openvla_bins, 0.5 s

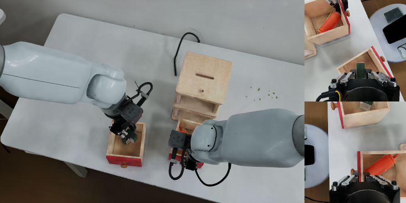R 106 182 1029, -10 30 95, 27 -91 32, 13. L -66 104 1007, 14 49 86, -58 74 -33, 22. Camera 1094, 0 -41 -91

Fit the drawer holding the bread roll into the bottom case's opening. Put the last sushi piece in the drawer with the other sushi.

128 123 132 128 128 128 0 129 129 129 128 128 128 0
